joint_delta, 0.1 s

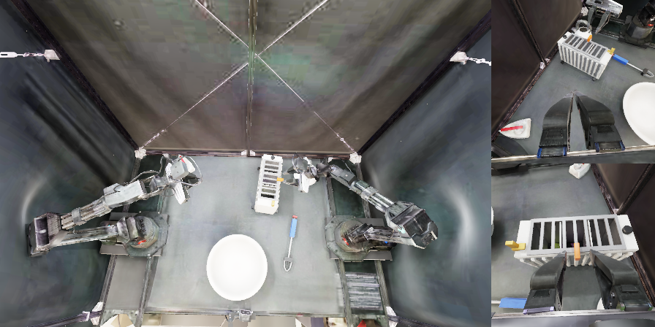R joints -57 -15 44 67 43 -95, 230 -164 186, 11 79 -60, 99 -15 -1, 34. L joints 27 -41 38 6 39 -5, 159 186 322, 40 -72 -57, -88 -48 -1, 0. Camera -166 17 1135, 44 0 -90, 2 -100 1

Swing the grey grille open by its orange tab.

R500504504511497489499
